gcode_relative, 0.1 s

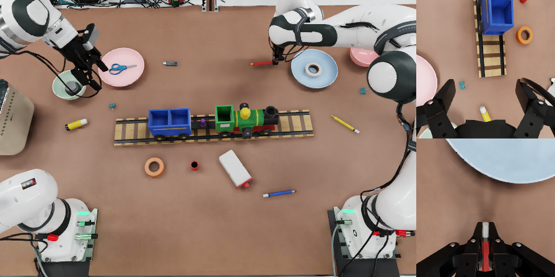R 650 -273 33, -9 -4 -99, -99 -5 10, 10. L 428 372 244, -25 -37 -89, -97 3 26, 87. Camera -94 16 1035, 36 1 -93, -1 -100 -1

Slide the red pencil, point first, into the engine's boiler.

T1 G91 G1 X-24.9 Y-12.5 Z3.5 A-0.1 B2.2 C-0.2 S0.0
T2 G91 G1 X0.0 Y0.0 Z0.0 A0.0 B0.0 C0.0 S87.1
